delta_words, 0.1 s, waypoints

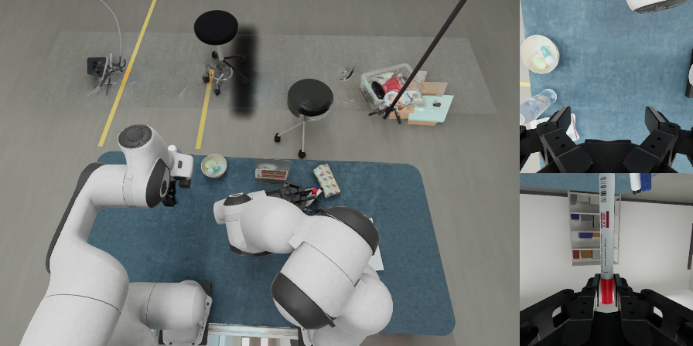R 175 885 307, 97 3 23, -23 1 97, 15. L -269 816 300, -2 100 1, -2 1 -100, 85. Camera 1138, 0 92 40, 100 0 0

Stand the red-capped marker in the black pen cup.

R right 20 away 11 tipaway 1 tipright 1 close 15
